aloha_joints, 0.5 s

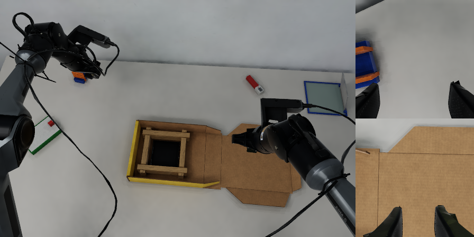R joints 21 83 -55 -9 46 25, 309 -205 145, 34 2 -94, 2 -100 -1, 25. L joints 1 129 -113 -10 61 27, 524 262 102, 29 -13 -95, -41 -91 0, 56. Camera 14 -31 821, 45 3 -89, 6 -100 0
[0.016, 2.252, -1.978, -0.180, 1.065, 0.479, 0.56, 0.368, 1.446, -0.957, -0.161, 0.807, 0.440, 0.26]

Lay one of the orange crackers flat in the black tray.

[0.081, 2.271, -2.033, -0.150, 1.077, 0.357, 0.57, 0.368, 1.446, -0.957, -0.161, 0.807, 0.440, 0.26]
